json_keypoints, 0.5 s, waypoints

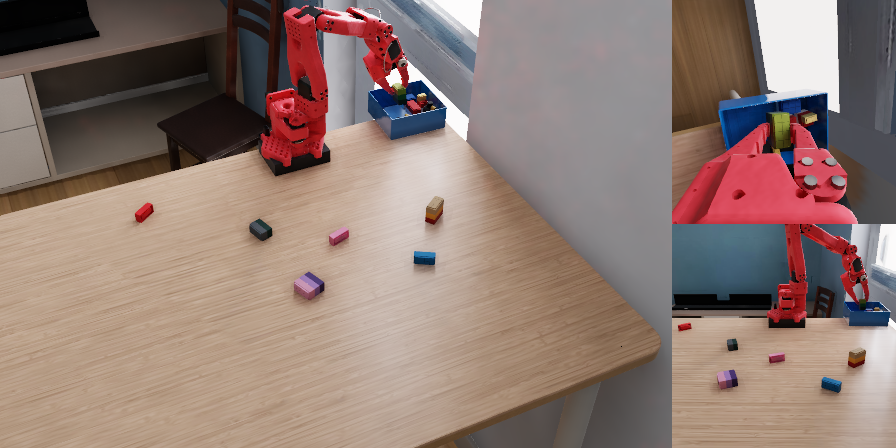R 224 65 59, 38 11 -92, 92 -12 37, 18. Camera -429 -1102 857, 32 70 -64, 91 -41 0
{"arm": {"points": [177.7, 51.7, 168.9, 206.1, 67.4, 51.8, 241.4, 62.7, 66.0]}}

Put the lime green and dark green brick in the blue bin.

{"arm": {"points": [180.7, 49.1, 145.9, 209.7, 63.9, 29.1, 242.2, 59.3, 41.9]}}
